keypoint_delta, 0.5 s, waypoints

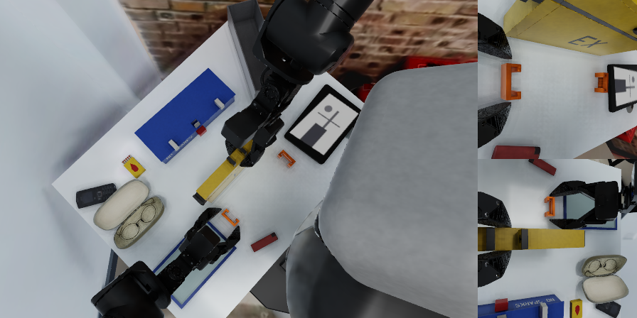R -4 710 141, -34 87 -36, -73 0 69, 30. L -29 840 -6, 49 70 51, 72 0 -69, 61. Camera 854, 0 98 19, 100 0 0

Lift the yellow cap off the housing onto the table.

R502476500479500520523500479 L462452472496496509510496496
